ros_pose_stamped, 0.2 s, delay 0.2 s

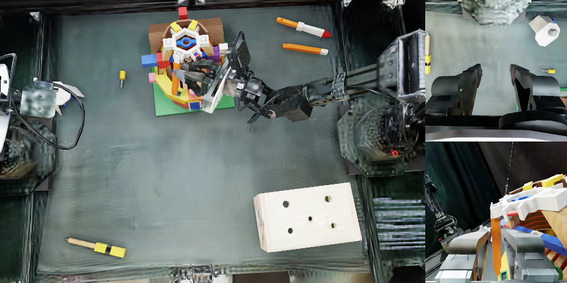R 139 25 197, 44 90 0, 82 -39 -42, 12. L 4 326 273, 1 0 -100, 100 1 1, 37. Camera -191 -26 901, 23 -2 -97, -5 -100 0
right_pose: {position: {x: 0.1386, y: 0.0253, z: 0.1968}, orientation: {x: -0.665, y: -0.237, z: -0.505, w: 0.497}}
right_gripper: {position: 0.0118}
left_pose: {position: {x: 0.0043, y: 0.3265, z: 0.2733}, orientation: {x: 0.703, y: 0.711, z: 0.003, w: 0.002}}
left_gripper: {position: 0.0365}

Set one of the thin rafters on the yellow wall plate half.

right_pose: {position: {x: 0.1399, y: 0.0227, z: 0.1951}, orientation: {x: -0.660, y: -0.270, z: -0.516, w: 0.473}}
right_gripper: {position: 0.0000}
left_pose: {position: {x: 0.0042, y: 0.3264, z: 0.2733}, orientation: {x: 0.703, y: 0.712, z: 0.002, w: 0.002}}
left_gripper: {position: 0.0378}
